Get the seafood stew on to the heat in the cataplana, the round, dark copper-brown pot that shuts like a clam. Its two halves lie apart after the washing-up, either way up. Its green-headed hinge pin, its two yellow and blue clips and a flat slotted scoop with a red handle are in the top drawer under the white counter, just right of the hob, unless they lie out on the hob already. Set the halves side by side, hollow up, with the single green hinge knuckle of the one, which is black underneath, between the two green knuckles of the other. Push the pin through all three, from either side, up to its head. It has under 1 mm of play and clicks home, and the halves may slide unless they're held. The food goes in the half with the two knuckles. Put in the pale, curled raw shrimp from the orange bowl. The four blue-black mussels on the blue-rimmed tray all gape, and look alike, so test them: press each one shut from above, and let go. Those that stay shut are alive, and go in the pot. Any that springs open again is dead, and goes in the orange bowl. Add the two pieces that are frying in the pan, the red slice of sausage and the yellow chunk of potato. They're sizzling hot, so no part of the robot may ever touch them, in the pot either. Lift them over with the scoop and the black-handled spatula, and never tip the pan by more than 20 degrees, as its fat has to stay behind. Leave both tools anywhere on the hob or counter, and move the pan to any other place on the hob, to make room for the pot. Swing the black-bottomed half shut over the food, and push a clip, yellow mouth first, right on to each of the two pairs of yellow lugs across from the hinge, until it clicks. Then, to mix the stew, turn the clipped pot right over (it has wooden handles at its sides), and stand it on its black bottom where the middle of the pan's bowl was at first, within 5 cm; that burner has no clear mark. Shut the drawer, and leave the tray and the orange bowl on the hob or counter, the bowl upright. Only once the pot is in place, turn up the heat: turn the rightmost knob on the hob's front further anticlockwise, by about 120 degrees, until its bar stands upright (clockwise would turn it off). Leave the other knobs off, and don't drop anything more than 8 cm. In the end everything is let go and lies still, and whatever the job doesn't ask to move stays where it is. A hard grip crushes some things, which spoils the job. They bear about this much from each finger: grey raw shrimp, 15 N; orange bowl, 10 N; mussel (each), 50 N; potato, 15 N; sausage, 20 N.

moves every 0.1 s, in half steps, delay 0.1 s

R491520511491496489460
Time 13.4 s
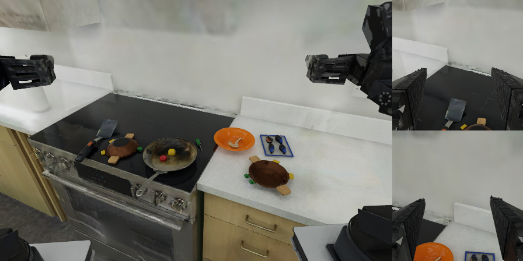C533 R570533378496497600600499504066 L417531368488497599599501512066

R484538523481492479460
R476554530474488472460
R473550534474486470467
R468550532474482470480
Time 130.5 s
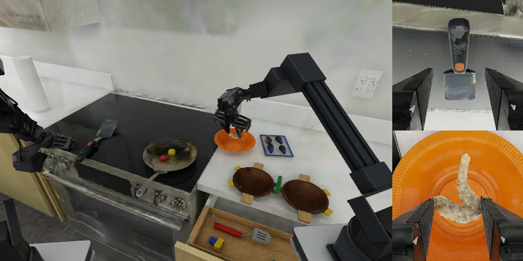C533 R540633450529588537580500440046 L386627418512581557402500521053

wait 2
R504490472500498498500
R508476446500494496500
R509470426500492494500
R502482444498494494500
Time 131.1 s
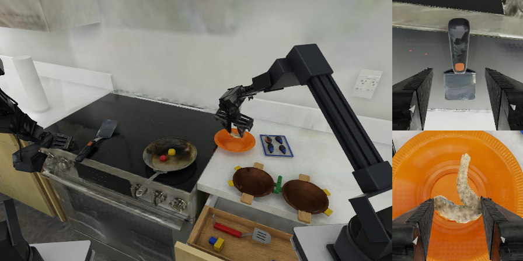C533 R541628443529587539581500441046 L386627418512581557402500521053

R504492438496492496500
R509498424496490496500
R512492421498490496500
R510496415498488496500
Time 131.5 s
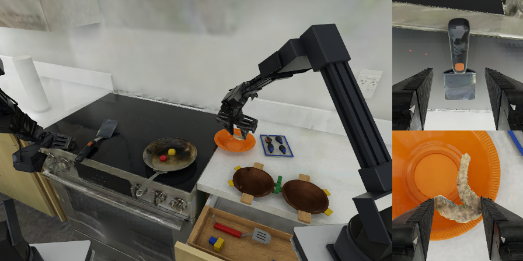C533 R542624432529586542584499445046 L386627418512581557402500521053

R510502411496488498500
R510506413496488498500
R512510411494488500500
R513514407494488500500
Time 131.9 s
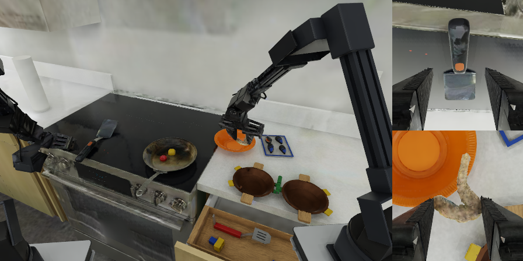C533 R543622420526586544587499450046 L386627418512581557402500521053

R513516409494488502500
R513520409492488501500
R515526403488488501500
R515528409488490501500
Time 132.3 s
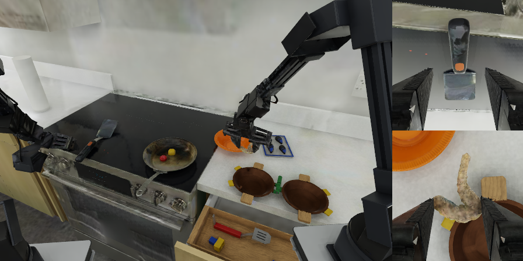C533 R544622407520587544590502456046 L386627418512581557402500521053

R517540407486490503500
R515550407484490505500
R516552413482492503500
R515560433484496499500
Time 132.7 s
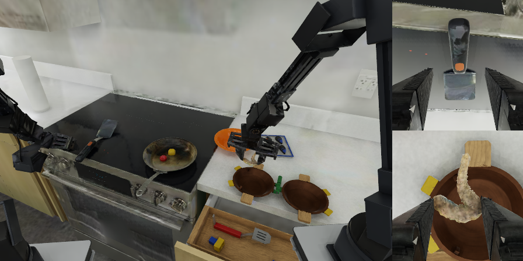C533 R545626394513590541592504461046 L386627418512581557402500521053

R514564451488498497500
R515568457488498495500
R515566461486496493500
R514562467486496493500
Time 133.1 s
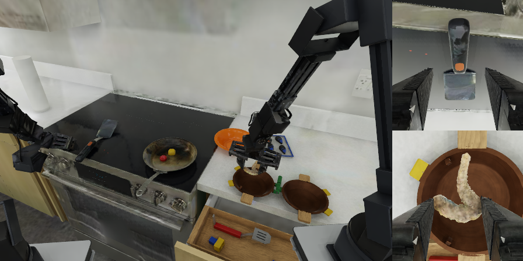C533 R545632391512591540592505461046 L386627418512581557402500521053

R514558469488498493500
R512552473490500493500
R512548475490500493500
R512544477490500495500
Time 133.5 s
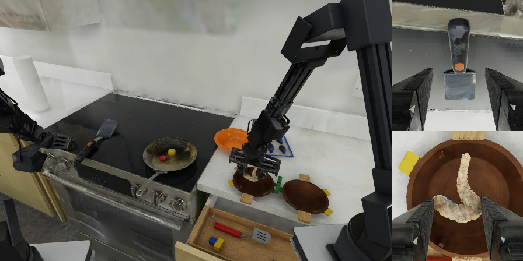C533 R545637390513591539592504461046 L386627418512581557402500521053

R512544477490500495500
R512542477490500495500
R514538477490500495500
R514532479492500495500
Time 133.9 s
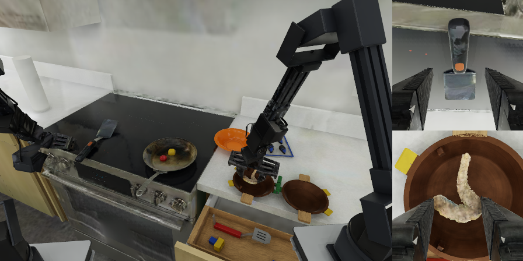C533 R545639390512592538592504462046 L386627418512581557402500521053

R516530477492502493500
R516528477492502493500
R514528475490502495500
R514528477490502495500
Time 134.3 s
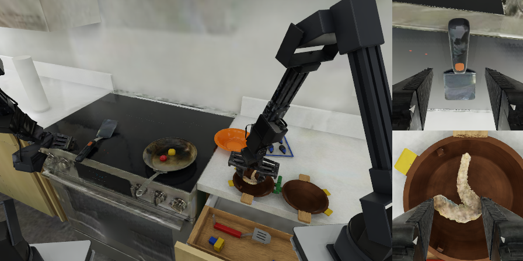C533 R546640389513592537592503461046 L386627418512581557402500521053

R511520481492500495500
R507512488
R507506492
R504504494
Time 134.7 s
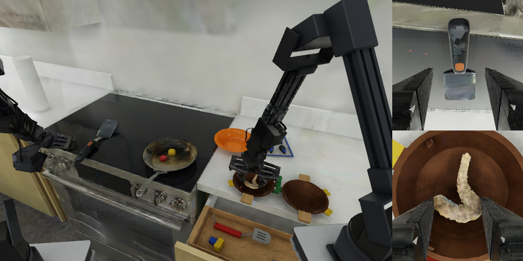C533 R546642388514593535592501461046 L386627418512581557402500521053

R502502496
hold
R502502496
hold
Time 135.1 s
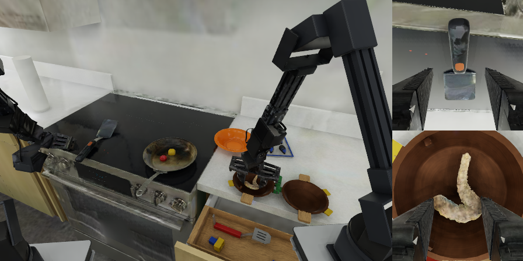C533 R546642388514593535592500461046 L386627418512581557402500521053

hold
hold
hold
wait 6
R502500500500500500514
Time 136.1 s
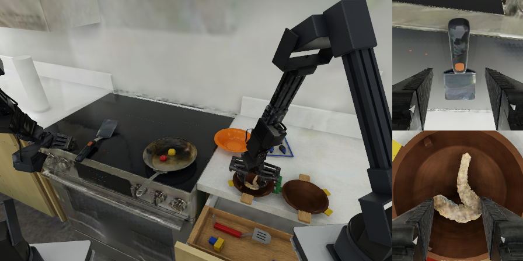C533 R547642388514593535592500461046 L386627418512581557402500521053

R502500500500500500509
hold
hold
hold
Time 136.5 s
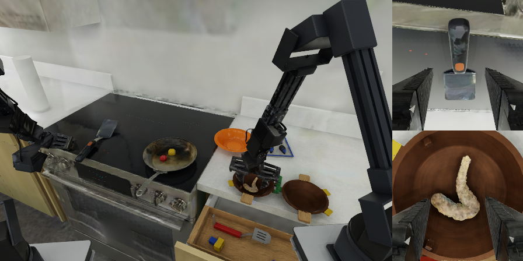C533 R547642388514593535592500461056 L386627418512581557402500521053

hold
R500456500
R500414500
R510408529506504498500
R522432554508506495500
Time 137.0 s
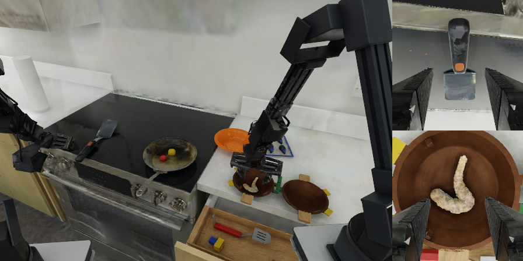C533 R548632388516592535593497463056 L386627418512581557402500521053

R519464545506506496500
R522476558499498488500
R523482570490486477500
R532488581483486479500
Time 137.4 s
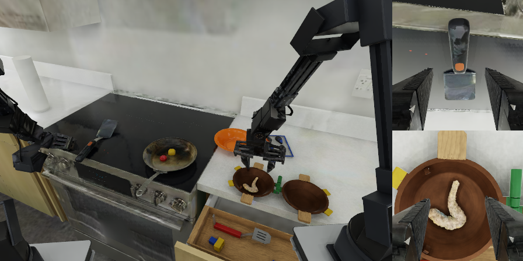C533 R553629398525591532594485469056 L386627418512581557402500521053

R536492581481492485500
R536494581483496489500
R536494581482496497500
R532492587484494503500
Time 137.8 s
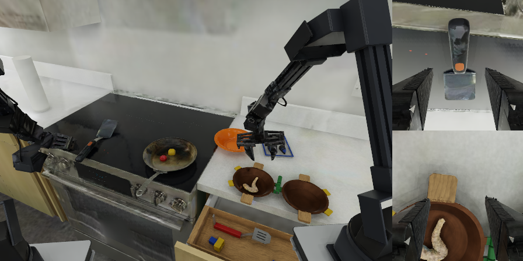C533 R560629410530593521594474478056 L386627418512581557402500521053

R536492587484494505500
R525492566490496505500
R521490568491494509500
R522488578491488515500
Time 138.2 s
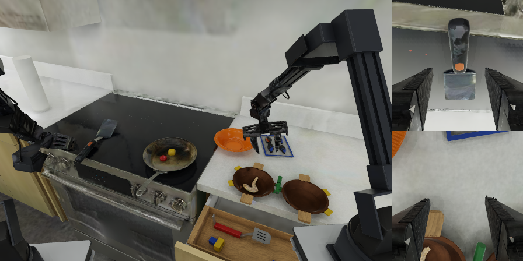C533 R565630418528595513595474485056 L386627418512581557402500521053

R530488586491484519500
R536486587492484522500
R532486579496484522500
R523484570501486520500
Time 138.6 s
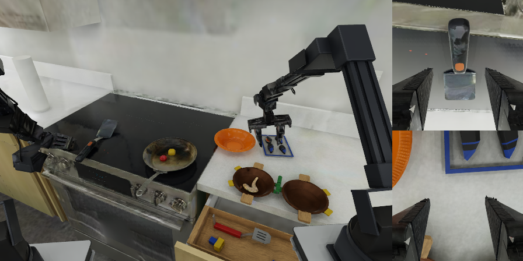C533 R572631431515599506599485499056 L386627418512581557402500521053

R516482557503490514500
R512482549505490512500
R511480547507490513500
R511480545507490513500
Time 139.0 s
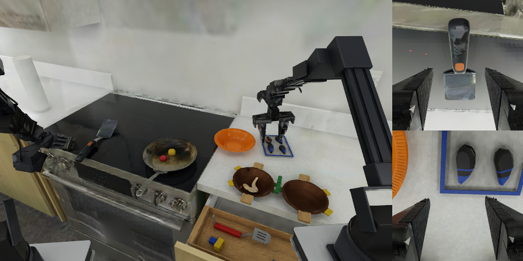C533 R574631436507600505600493506056 L386627418512581557402500521053

R513478541509492509500
R511478537509494509500
R509478537509494509500
R507478537508492507500
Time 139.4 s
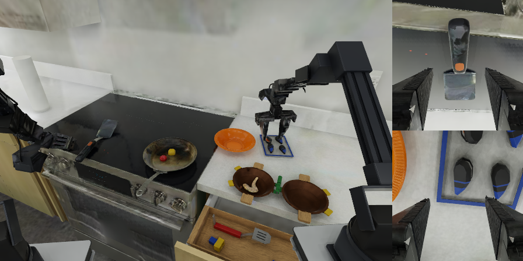C533 R575631439502600506599497510056 L386627418512581557402500521053

R509478537508492507500
R506478531508496505500
R506478525508498503500
R504478522508500503500
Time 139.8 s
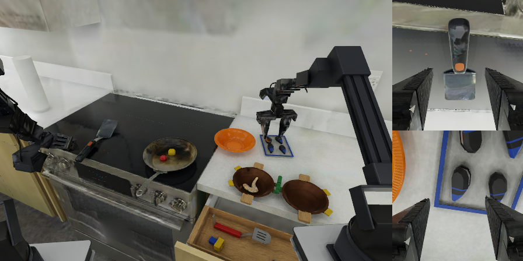C533 R576631441500600505599500513056 L386627418512581557402500521053

R502476522508498503500
R505478520508500501500
R505478520508500501500
R503480518508500501500
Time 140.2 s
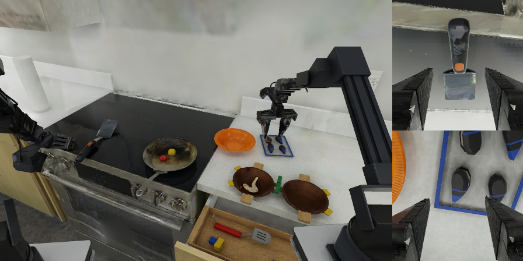C533 R576631442499600506599500513056 L386627418512581557402500521053

R501482514506500500500
R501486508
R502488506
R500488506
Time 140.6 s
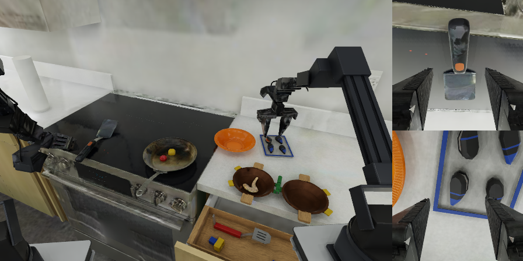C533 R576630443499600508599500513056 L386627418512581557402500521053

R500488506
R500492504
R500494502
hold
hold
